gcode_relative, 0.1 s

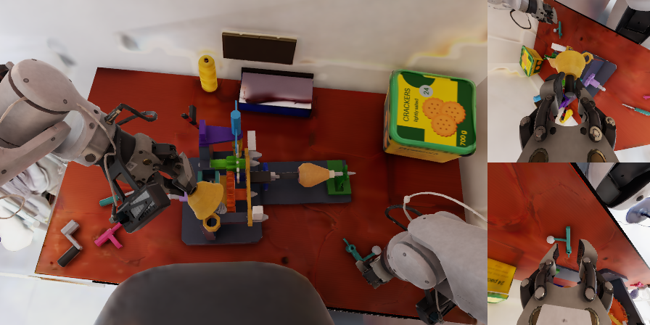R 244 -297 60, -1 1 -100, -58 82 2, 37. L 353 72 285, -16 -67 -72, -40 71 -57, 18. Camera 167 -24 852, 37 0 -93, 0 -100 0

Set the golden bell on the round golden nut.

T1 G91 G1 X0.0 Y0.0 Z0.0 A0.0 B0.0 C0.0 S35.6
T2 G91 G1 X-3.4 Y-3.2 Z-0.1 A2.1 B-1.9 C-2.8 S0.0
